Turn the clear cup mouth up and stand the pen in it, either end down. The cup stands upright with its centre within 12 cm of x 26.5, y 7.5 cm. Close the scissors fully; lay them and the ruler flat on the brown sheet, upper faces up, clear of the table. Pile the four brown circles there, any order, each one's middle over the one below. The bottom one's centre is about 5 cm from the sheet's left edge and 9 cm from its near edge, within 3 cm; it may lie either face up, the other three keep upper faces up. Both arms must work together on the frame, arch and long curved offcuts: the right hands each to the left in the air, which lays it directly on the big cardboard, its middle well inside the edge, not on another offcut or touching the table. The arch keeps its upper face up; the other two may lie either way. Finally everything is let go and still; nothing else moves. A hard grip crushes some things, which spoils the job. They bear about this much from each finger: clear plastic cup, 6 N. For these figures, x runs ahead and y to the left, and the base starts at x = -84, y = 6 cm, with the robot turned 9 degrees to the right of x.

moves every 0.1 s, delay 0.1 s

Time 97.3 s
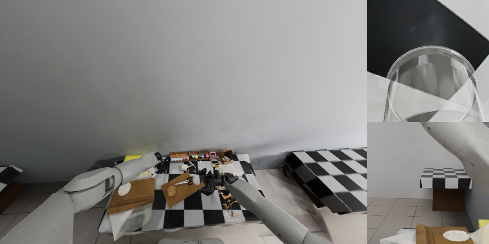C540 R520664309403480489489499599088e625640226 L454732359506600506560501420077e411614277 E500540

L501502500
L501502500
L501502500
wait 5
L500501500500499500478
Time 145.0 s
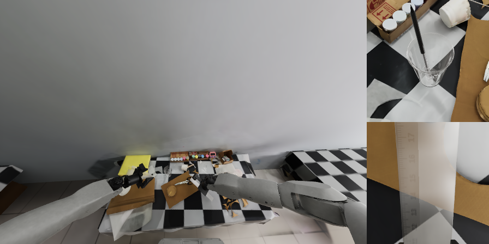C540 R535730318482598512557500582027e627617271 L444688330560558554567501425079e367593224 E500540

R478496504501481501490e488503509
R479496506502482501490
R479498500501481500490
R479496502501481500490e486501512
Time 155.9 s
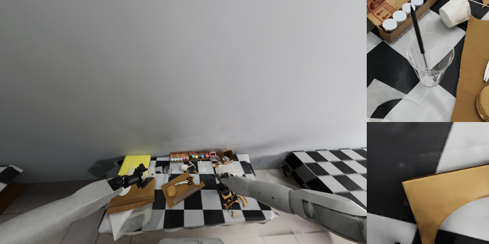C540 R576743319501600497596500528032e635619261 L444688330560558554567501425079e367593224 E500540

R497504505
R498503506
R498503506
R497503506
R498504505
R498504505
R498503506
R498503506
R498503506
R498503506
R498503506
R498503506
R498500506
R498496506
R497495506
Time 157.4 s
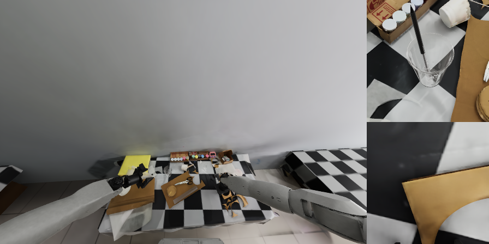C540 R576743320500600499596500528032e634619262 L444688330560558554567501425079e367593224 E500540

R499494505
R500497503
R502500502
R502502499
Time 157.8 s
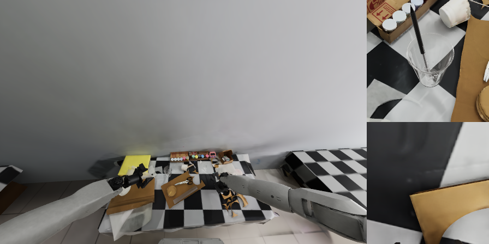C540 R574741321500600500596500528032e634619262 L444688330560558554567501425079e367593224 E500540

R501503499
R501504499
R500505499
R501506499
R499506500
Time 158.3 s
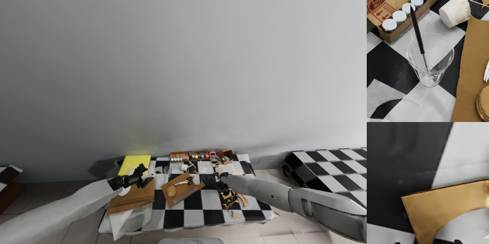C540 R576742322501600500596499527032e634619262 L444688330560558554567501425079e367593224 E500540

R498505499
R497505499
R498504499
R499503499
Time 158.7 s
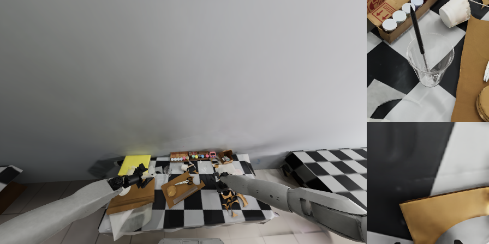C540 R576743322501600500596499528032e634619262 L444688330560558554567501425079e367593224 E500540

R499502499
R499502499
R499502499
R499502499
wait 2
R499503500500499500495 L507490500500500500495
R500505500500499500495 L515479500500500500495
R500504500500500500490 L525475496503502501490
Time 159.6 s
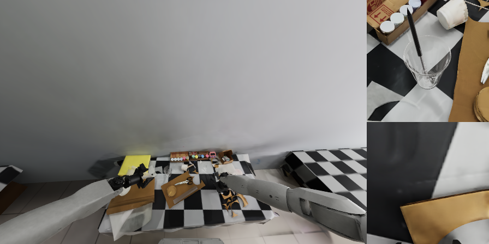C540 R575743322500600500596500529027e633619263 L449685329562558553566499425075e367592224 E500540

R501503500500501499490 L528476494507504503490
R502503501501501499490 L523488490510507506490
R503503502501500499491 L521497486512510507490
R505503502501500499492 L519506484512510507490
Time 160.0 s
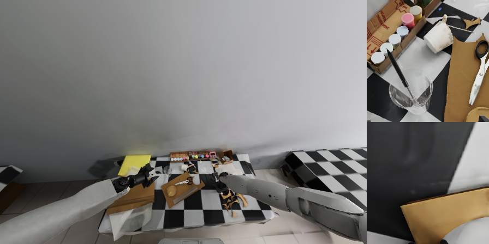C540 R573743322499600499596502528014e633620263 L457677327562555556560513421061e366591224 E500540

R506503502501500498494 L520511482512510507490
R505502502501500498495 L521512481513510507490
R506502502501500498495 L524512479512510507490
R505503502501500498505 L524513478512510507490
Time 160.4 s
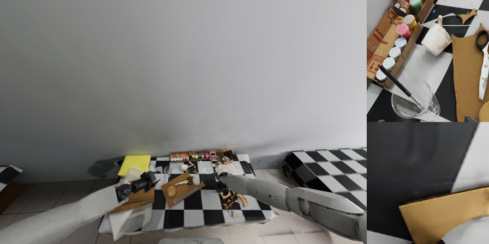C540 R573743322498600499596502528012e633620263 L464681321563552557543538418043e367593223 E500540

R505503502 L522512480512510507490
R502500501 L522512481512510506493
R498498500 L522512481512511506500
R492497498 L522512481513511507500
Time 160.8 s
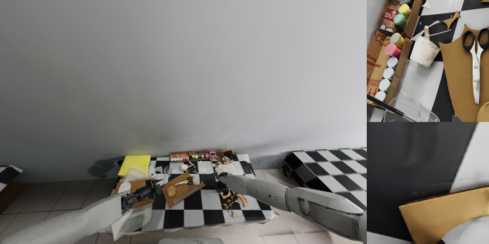C540 R574743322500600500596500528012e633620263 L471685314566549557527554421032e368597222 E500540

R483496494 L522512481513510507500
R485482494 L522512480512510507500e508516494
R489469496 L521513480512510507500e508517494
R488463496498499503500 L521514479512509507500
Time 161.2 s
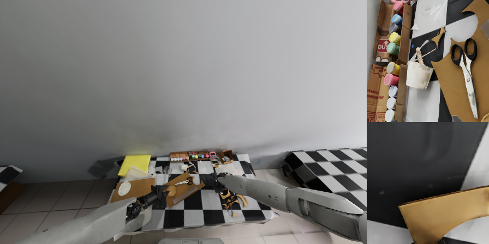C540 R568738320501600500596499529012e634619262 L481689305570546554506572431032e371602222 E500540

R490465496498499503500 L520513481512509507500
R492476499 L513509488507505504500
R479484496498498505500 L511507492506504503500
R469488492497497506500e496496511 L511508491507505504500
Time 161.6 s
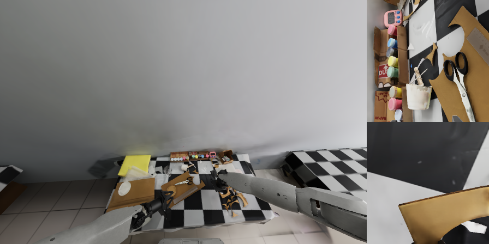C540 R567728320498600499596502529012e638615262 L487692300572544553494581441032e374606221 E500540

R461487489496496507500e494497514 L513509489509507505500
R457484493497495507500 L514509487508507505500
R456483497498496508500 L515508488509507504500
R459486493497496508500 L514508489509506504500
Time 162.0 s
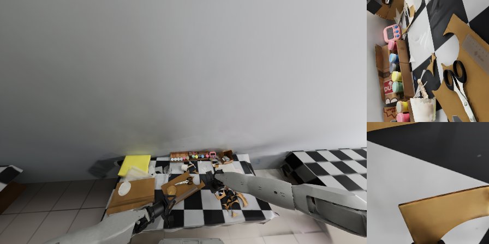C540 R553724317491600496594510533012e635615265 L492695295575543551482586453032e375609221 E500540

R459488489496496508500 L514509489509506505500
R460488488496496507500 L515508488509507505500
R459487489496496507500 L515508488508507505500
R459486489496496507500e487501514 L514508490508506505500
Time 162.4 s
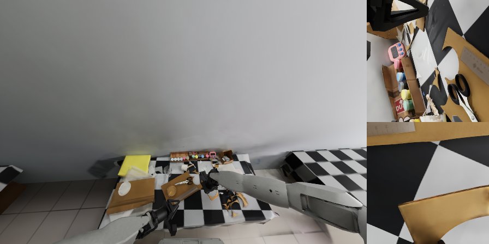C540 R541721313484598491591518536012e632617268 L496698290576543549473589464032e377612221 E500540

R458485490496496508500e487500515 L514507490509506505500
R459484493497495508500 L514508489509506505500
R460485493497496507500 L508506493505504502500
R460486490497496507500 L503503499
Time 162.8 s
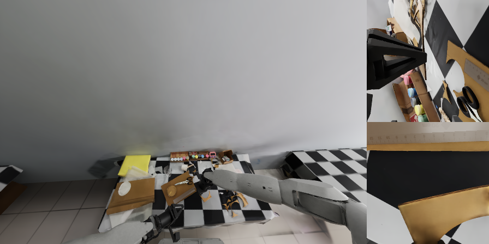C540 R525716309475596486587528540012e626618272 L502701285578542547464591478032e379614222 E500540

R462487489497496507500 L500501502
R474490492497497505500 L500500502
R479492493497497504500
R481493494497497504500e492498510
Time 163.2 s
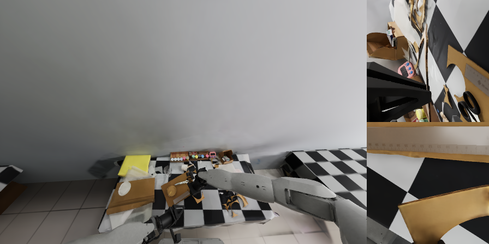C540 R514712306470594482584535542012e622619275 L503701285578542547464591479032e380615222 E500540

R481492494498498504500e492497510
R483491498499498503500
R485492498499498503500
R487495496498498503500
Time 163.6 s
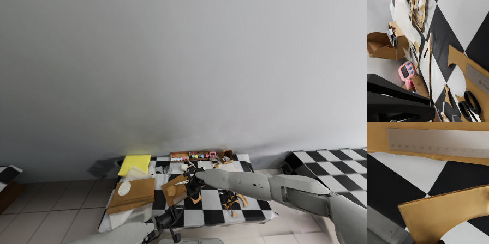C540 R509711306468593481582538544012e619619277 L503701285578542547464591479032e380615222 E500540

R489495495498499503500
R490495496498499502500
R490496496
R489496496498499502500
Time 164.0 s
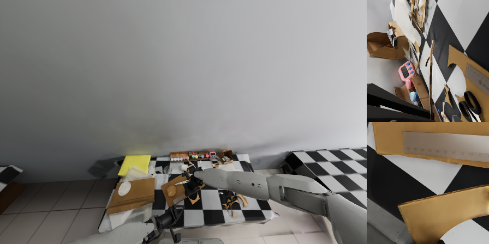C540 R506710305466592480581540544012e618619277 L503701285578542547464591479032e380615222 E500540

R492497496
R497498497
R499498498
R498498498
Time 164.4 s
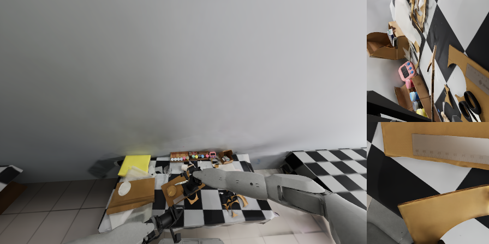C540 R505709304465591479580541544012e617619278 L503701285578542547464591479032e380615222 E500540

R499499497
R499499497
R499499498
hold
hold
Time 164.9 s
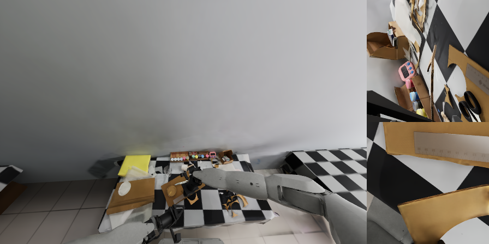C540 R504709304465591478580541544012e617619278 L503701285578542547464591479032e381616222 E500540

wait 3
L505505504
L509509507
L514514512
L521512511
L517508508
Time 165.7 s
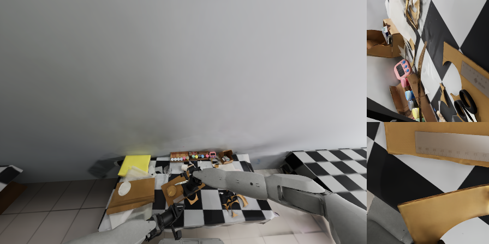C540 R504709304465591478580541544012e617619278 L505706289577542548464591479032e383619224 E500540

L514507506
L512507506
L510508506
L506504504
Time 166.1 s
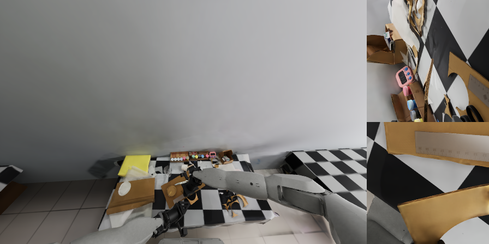C540 R504709304465591478580541544012e617619278 L511707291578541547465591479032e388623226 E500540

L505504503
L506504502
L506505504
L509504504
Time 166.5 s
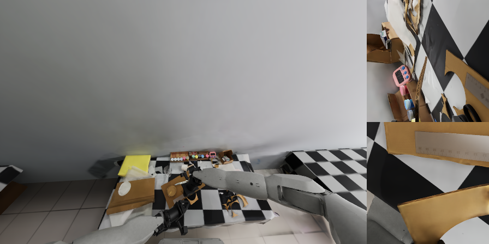C540 R504709304465591478580541544012e617619278 L512709293577542548464591479032e389624227 E500540

L508504504
L506503503
L503502501
hold
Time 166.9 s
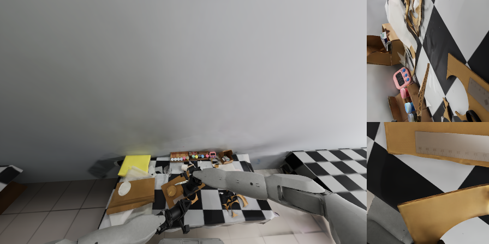C540 R504709304465591478580541544012e617619278 L514709294578542548464591479032e391626227 E500540

hold
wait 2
L500501500500500500467
L500501500500500500467
L500501500500500500482
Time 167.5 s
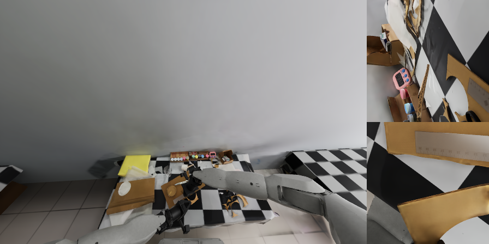C540 R504709304465591478580542544012e617619278 L514709294578541547465591479001e391626228 E500540

L499503500
L499503500
L500503500
L499503500
L499502500
L500502499
L500502499
L500502500
L499502500
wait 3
R499501500500500500522
R499501500500500500522
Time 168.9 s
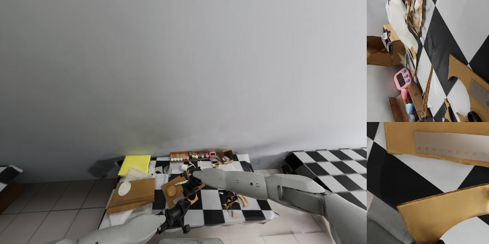C540 R504709304465591478580542544018e617619278 L514710294577542547464591478001e391626228 E500540

R500501500500500500514
R501502500 L503497500
R501502500 L502498500
hold
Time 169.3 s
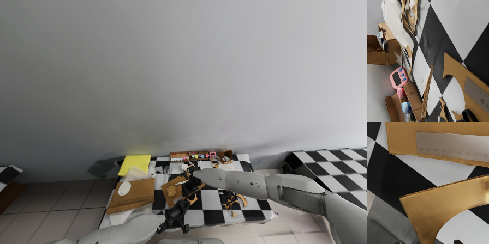C540 R504708304464591478580542543032e617619278 L513711294577543547463590478001e391626228 E500540

hold
hold
R504492502
R508483504
R513473509
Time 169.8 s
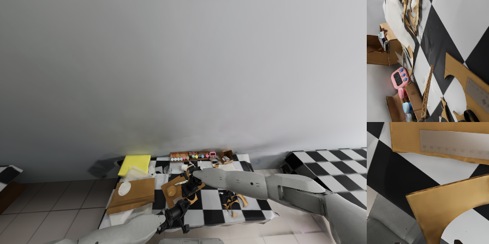C540 R504705303464590476579543544032e619618278 L514710294577542547464591478001e391626228 E500540

R519470513
R515479510
R524493505502501498500
R534502502502502496500
